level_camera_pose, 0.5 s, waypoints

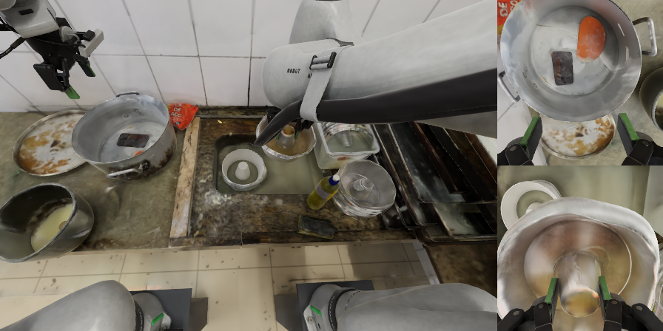R 136 475 399, 1 100 -1, 100 -1 4, 50. L -440 393 479, -1 100 0, -5 0 -100, 90. Camera 864, 4 86 52, 100 -5 0
R534619350501600499600499504050 L390598370499600500495500400090

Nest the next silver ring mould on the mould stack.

R557608342501600499600500504020
